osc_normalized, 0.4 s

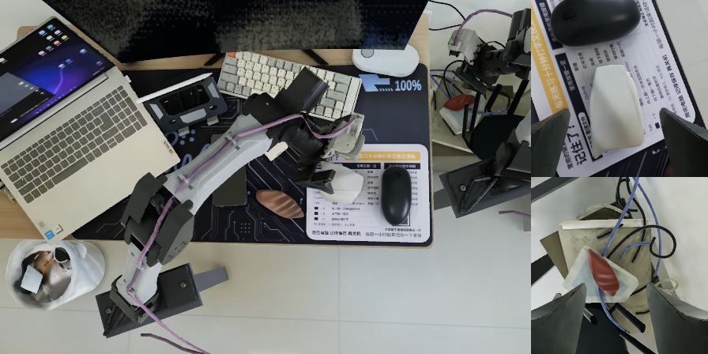R 266 -499 570, 38 34 -86, 71 -71 3, 56. L 113 -78 824, -66 -54 -53, -73 64 25, 86. Camera -4 7 1724, 17 6 -98, -32 -94 -12

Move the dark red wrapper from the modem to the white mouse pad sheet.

[0.093, 0.065, -0.256, -0.018, 0.087, 0.213, -0.29, 0.000, 0.000, 0.000, 0.000, 0.000, 0.000, -0.97]
